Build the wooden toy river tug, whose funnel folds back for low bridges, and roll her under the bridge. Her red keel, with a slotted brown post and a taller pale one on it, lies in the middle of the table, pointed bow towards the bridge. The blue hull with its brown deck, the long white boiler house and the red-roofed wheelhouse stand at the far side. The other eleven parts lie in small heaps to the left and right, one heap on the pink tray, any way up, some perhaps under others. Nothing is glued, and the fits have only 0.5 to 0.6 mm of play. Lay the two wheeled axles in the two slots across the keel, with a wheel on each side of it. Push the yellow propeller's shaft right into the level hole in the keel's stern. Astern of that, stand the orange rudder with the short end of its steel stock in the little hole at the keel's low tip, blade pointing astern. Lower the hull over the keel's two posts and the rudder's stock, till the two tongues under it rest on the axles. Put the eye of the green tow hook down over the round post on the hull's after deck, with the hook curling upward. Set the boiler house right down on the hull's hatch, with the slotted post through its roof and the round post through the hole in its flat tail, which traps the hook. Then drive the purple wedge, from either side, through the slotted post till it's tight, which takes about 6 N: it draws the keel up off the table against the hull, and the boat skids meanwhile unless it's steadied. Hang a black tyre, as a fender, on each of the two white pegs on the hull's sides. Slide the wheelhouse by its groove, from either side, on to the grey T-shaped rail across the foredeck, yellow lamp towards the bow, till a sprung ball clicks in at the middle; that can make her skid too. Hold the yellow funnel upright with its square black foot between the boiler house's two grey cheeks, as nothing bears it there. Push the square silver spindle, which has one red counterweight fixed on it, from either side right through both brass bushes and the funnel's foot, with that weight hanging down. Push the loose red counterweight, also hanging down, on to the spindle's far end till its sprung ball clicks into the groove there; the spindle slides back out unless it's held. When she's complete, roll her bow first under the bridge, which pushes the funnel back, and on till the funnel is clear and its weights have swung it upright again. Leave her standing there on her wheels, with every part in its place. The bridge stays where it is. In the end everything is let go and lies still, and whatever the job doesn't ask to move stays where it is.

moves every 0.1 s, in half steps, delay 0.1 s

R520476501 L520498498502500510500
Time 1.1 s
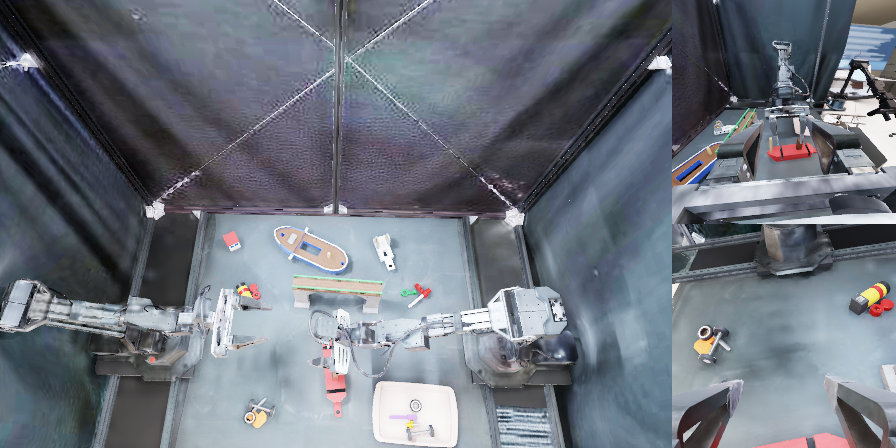C564 R487780299420559496495486401066 L468745307600496496496492400065

R538452500502498501500 L542496496502502520500
R541440500 L548490495504502521500
R544434500 L551488495504502521500
R550434502502498501500 L552488493505502522500
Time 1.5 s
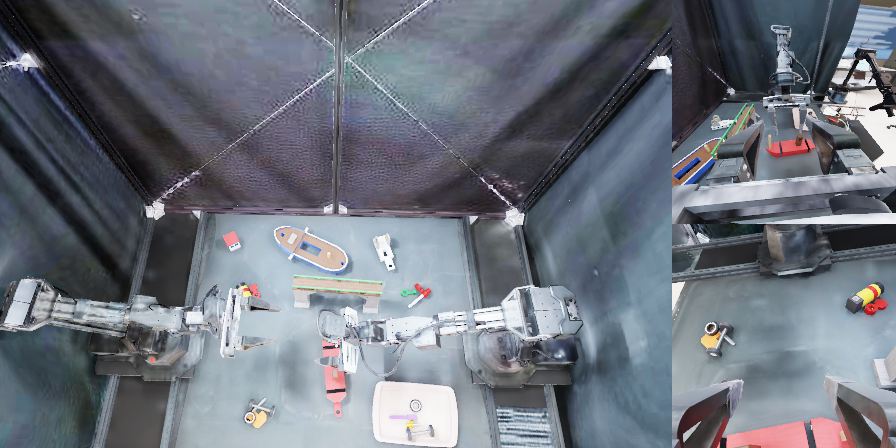C564 R493775299420560496496487401066 L474746306600508495496492400065

R554428503 L555488493505502525500
R560432505502498501500 L555486493505502525500
R563436505 L552488490507504523500
R562440506502498501500 L550486489507504523500
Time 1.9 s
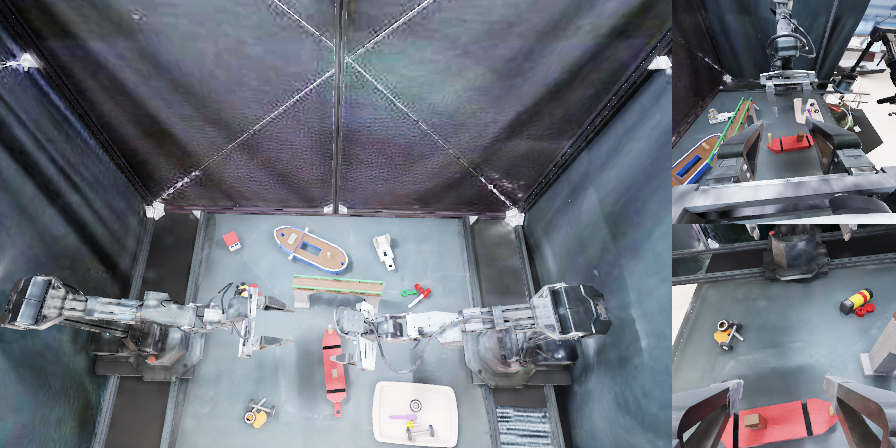C564 R503764299420560495497488401066 L483747306597524495497493400065

R566446507504498498500 L548488488507504523500
R570452505504498498500 L546486488507506523500
R572456507505498497500 L544486487507506523500
R575464506504498495500 L541488487504504524500
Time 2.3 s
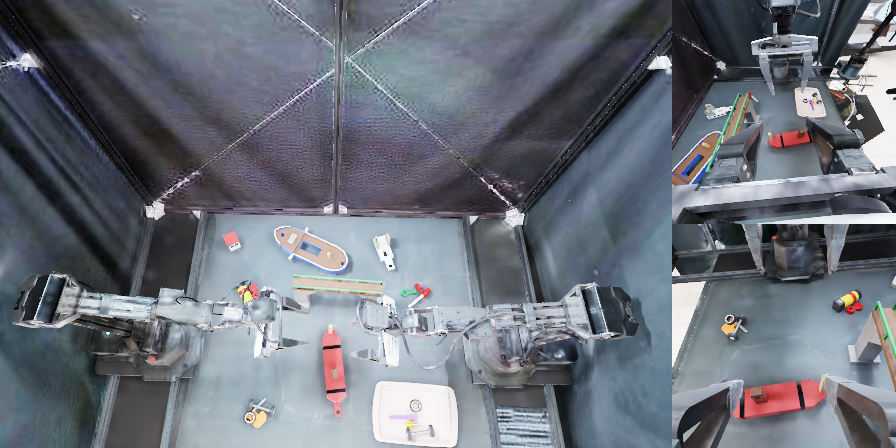C564 R515754300421561495499490401066 L491747305591541495496495400065

R577474506503498493500 L538488487504504524500
R579480507503500490500 L537488486505504522500
R581488509504500488500 L533486488505504522500
R581496509504500488500 L533486488505506522500
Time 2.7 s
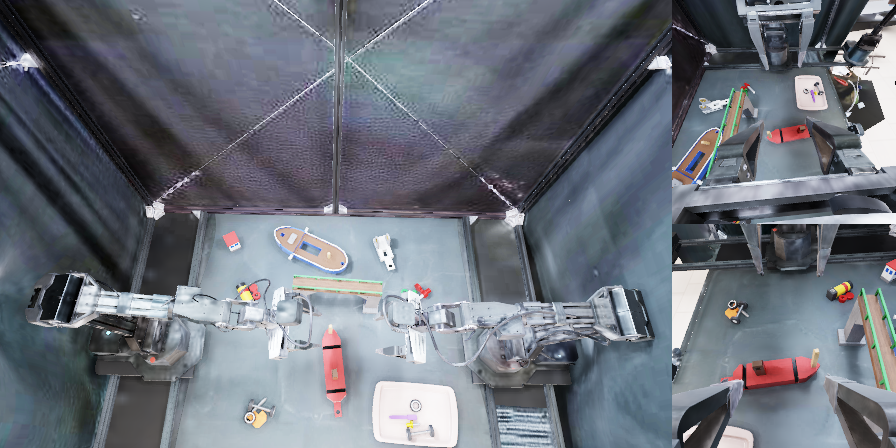C564 R529749301423564496499493400066 L497749304583556494495497400065

R581502509504500488500 L530486488505506522500
R581508509503500487500 L527486489504504521500
R579512507504500485500 L522484489505504519500
R572512507504500488500 L520484488505506517500
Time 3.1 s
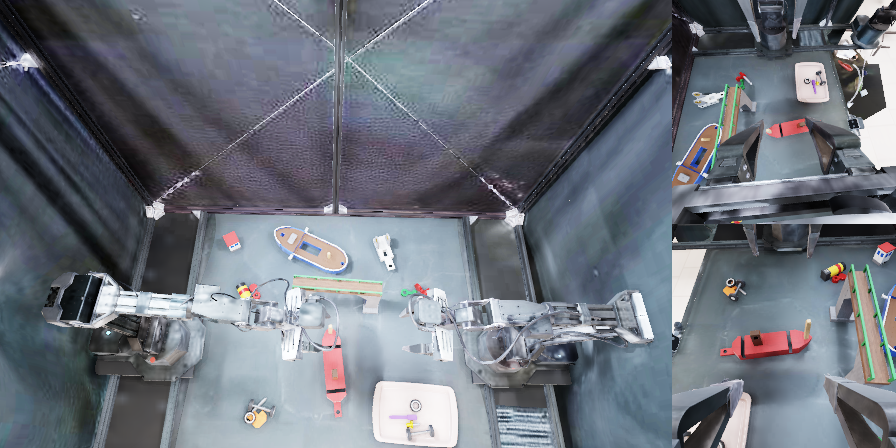C564 R544748302427569497499495400066 L502750303572569494494498400065

R552510506503500490500 L515482491504504511500
R540510504502500491500 L511480493
R536512503501500493500 L506476492
R533512504501500493500 L505476494499502494500
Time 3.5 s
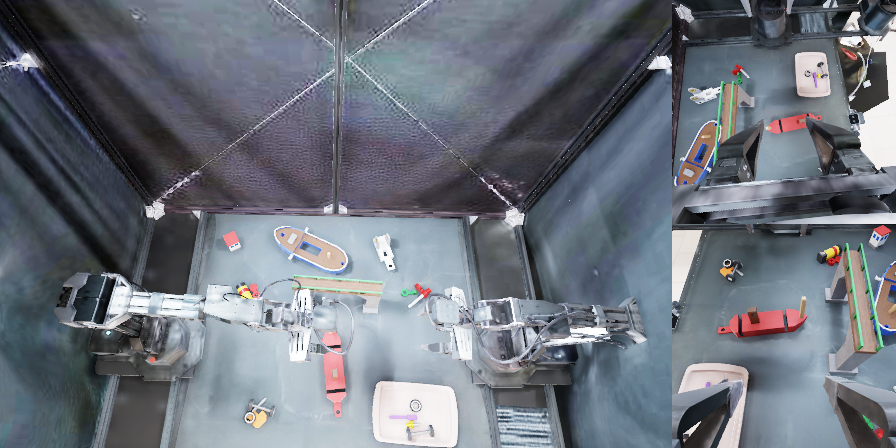C564 R554749303430572499499497400066 L504751302565576495493499400065

R526510503502502494500 L503476493499502494500
R522510502 L502476494499502494500
R516508500 L501480496
R514508499 L500486497
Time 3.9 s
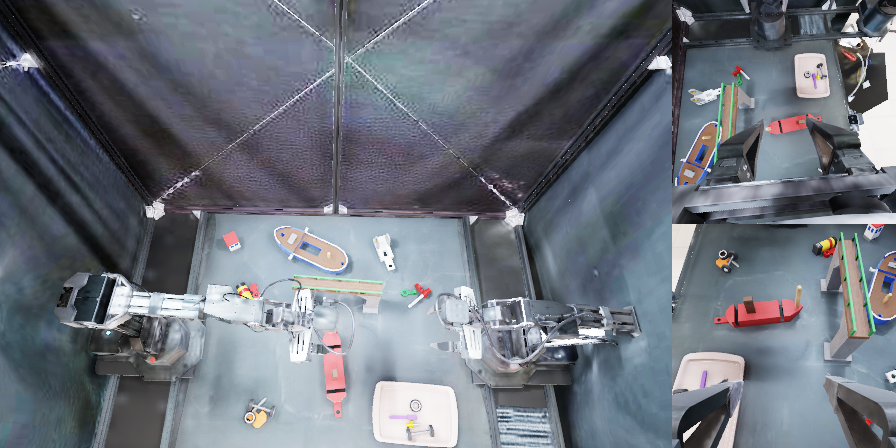C564 R559749304431573500498499400066 L504750302566575495493499400065

R514510499499500494500 L500488500
R513508500499500494500 L500488500
R510508500499500494500 L500492500
R503508500 L500498500
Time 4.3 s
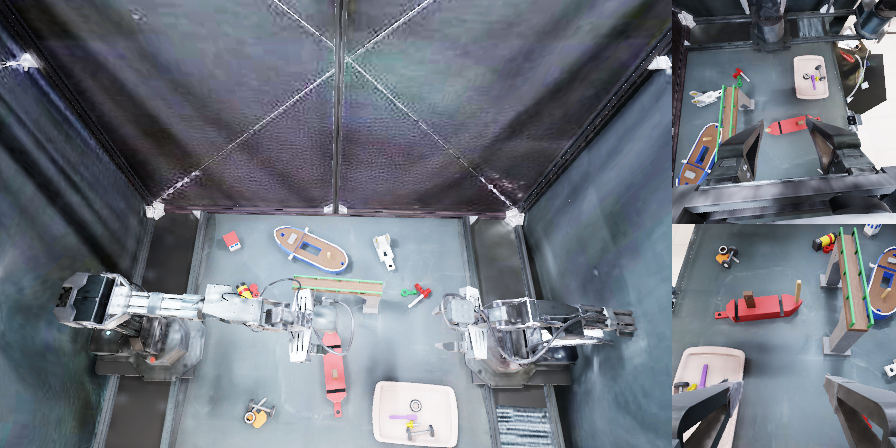C564 R562750304432573500498499400066 L504748301567574494493499400065

R498508499
R497506500
R497506500
R496506499
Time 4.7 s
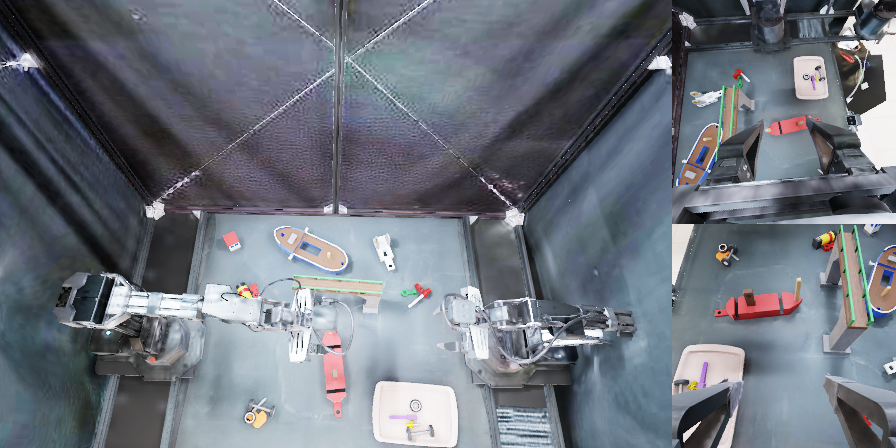C564 R563750304432574501498499400066 L504748301567574494493499400065

R496506499
R496504499
R498502499
hold
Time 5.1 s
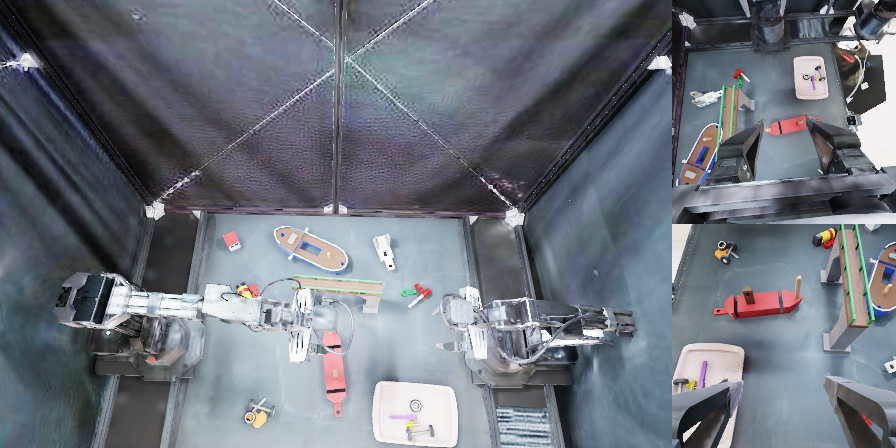C564 R562751304433575501498499400066 L504748301567574494493499400065

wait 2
L467502499501502506500
L438502497501502511500
L431510496501502514500
L427516495502502517500
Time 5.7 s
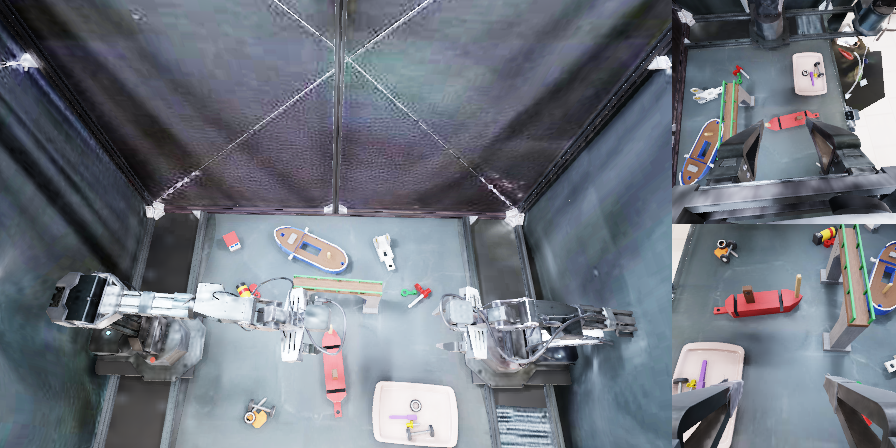C564 R562751304434575500498499400066 L500747301566575494492499400065

L420520497501502518500
L413522499502502520500
L413524499502502520500
L413524499502502520500
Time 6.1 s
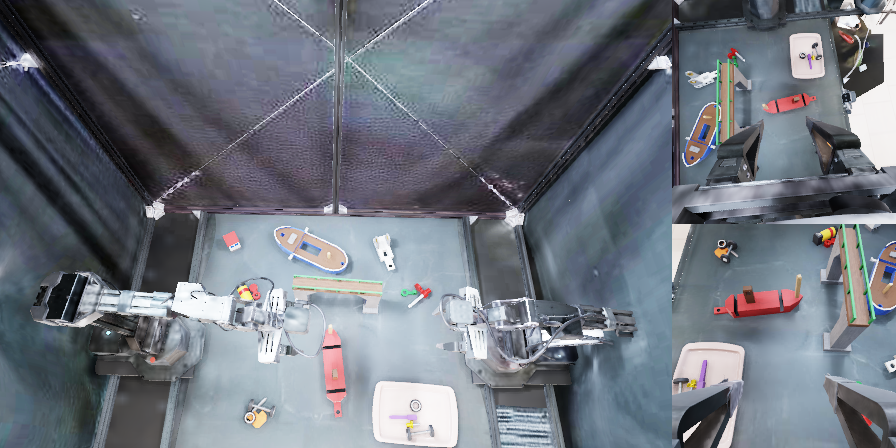C564 R562751304434575500498499400066 L485748300558581493490499400065

L413526499502502520500
L413530502501502521500
L413532502501502521500
L413532502501500521500
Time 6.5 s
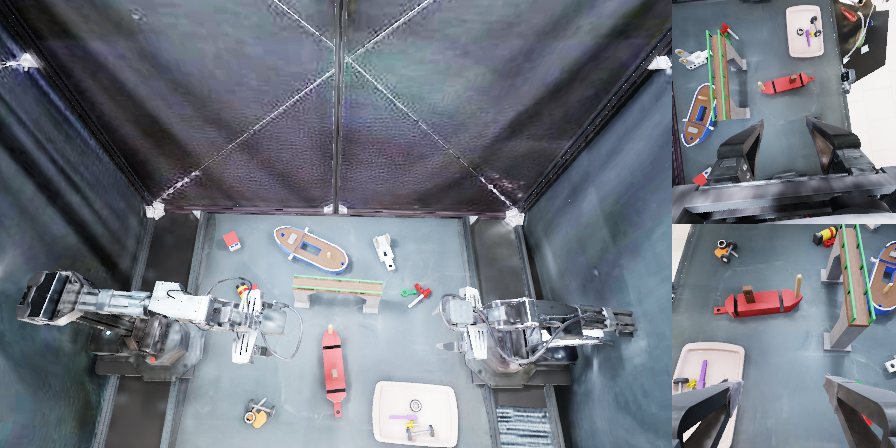C564 R562751304434575500498499400066 L471750300551586493489499401065

L415534501504502521500
L416534502504502521500
L425534504502500520500
L445530504502498517500
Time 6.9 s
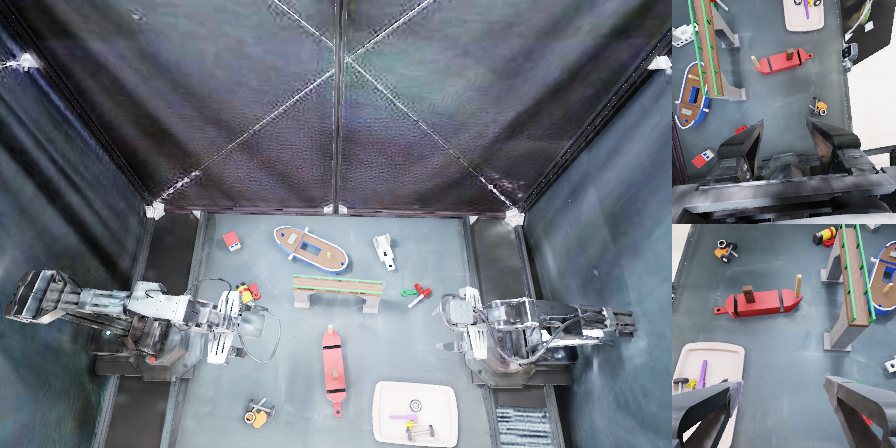C564 R562751304434575500498499400066 L456752300543590493487499401065

L453530504502500517500
L459528503502500517500
L461528504501500514500
L468526502501500514500
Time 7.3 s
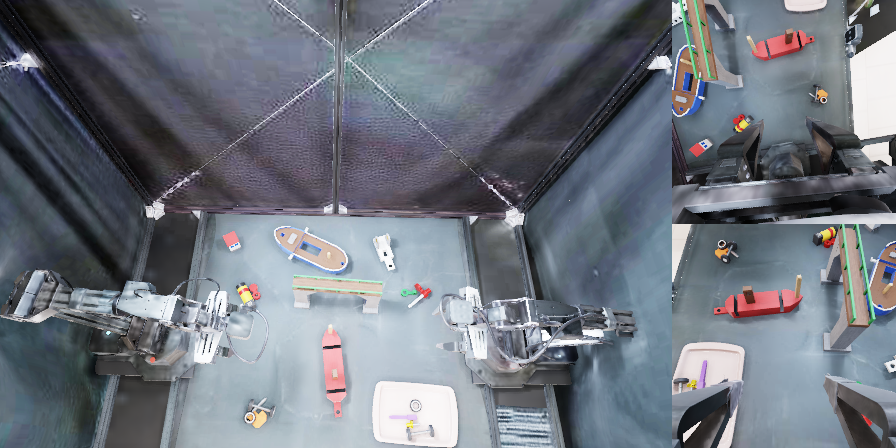C564 R562751304434575500498499400066 L449754301539592493486499401065

L473524501503500513500
L477524502501500511500
L479522501501500511500
L480522502501498511500
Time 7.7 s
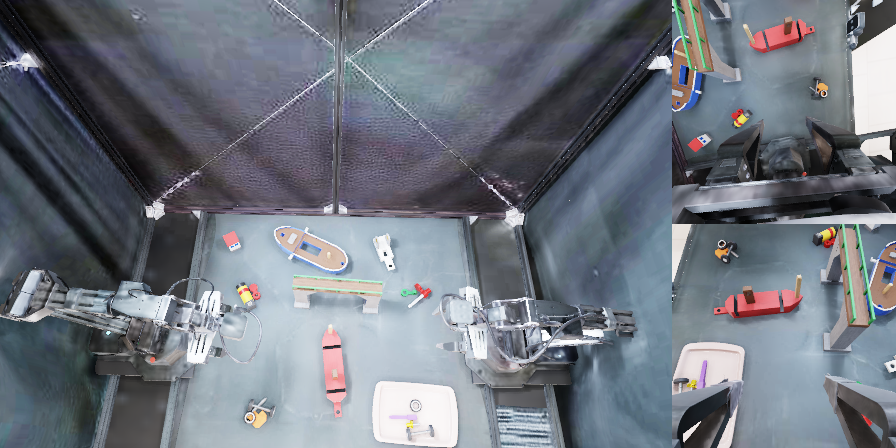C564 R562751304434575500498499400066 L444755301537593493486499401065

L480522502501498511500
L483522502501498511500
L489520501501498511500
L494518501501498508500
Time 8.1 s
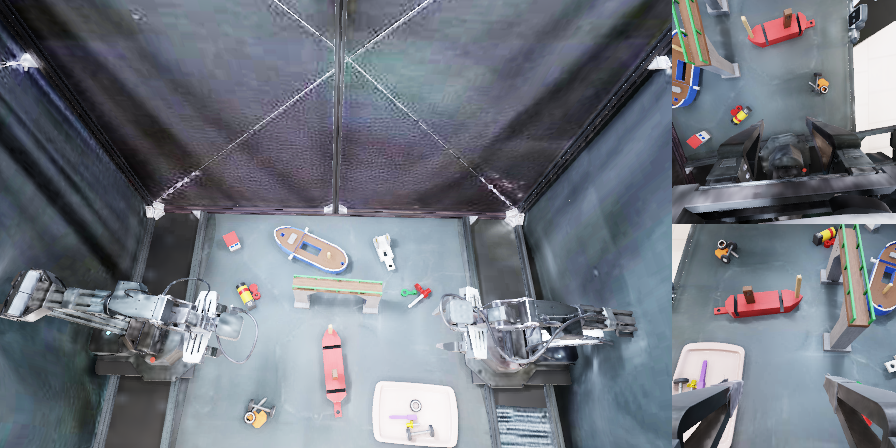C564 R562751304434575500498499400066 L442756301535593494485499401065

L496518499501498508500
L497516500501498508500
L497518500501500508500
L499514502501500508500
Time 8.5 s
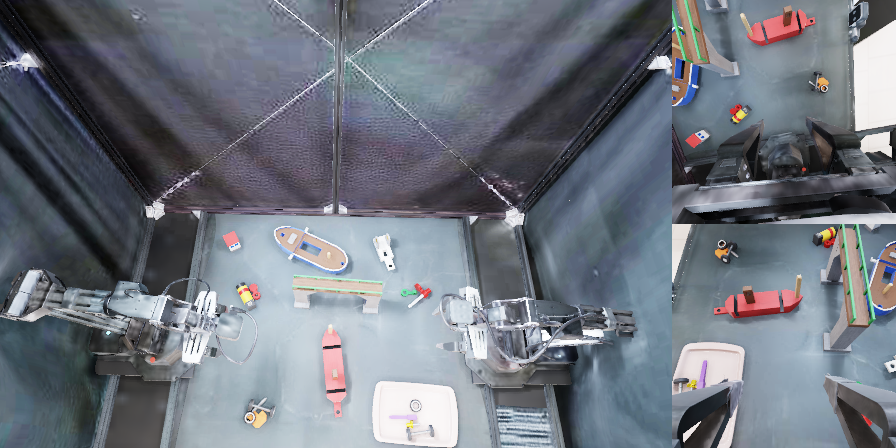C564 R562751304434575500498499400066 L441757301534594494486498401065

L500510500
L499504502
hold
hold
